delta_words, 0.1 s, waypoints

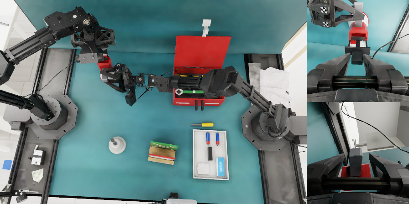R -211 872 432, -99 3 10, -1 -98 19, 53. L -215 747 497, -1 99 13, -100 0 -7, 21. Camera 988, 0 94 34, 100 0 0

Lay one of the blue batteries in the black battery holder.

R right 21 up 4 cw 1 open 7 L right 5 up 12 near 9 tipaway 5 ccw 1 tipright 6 close 16
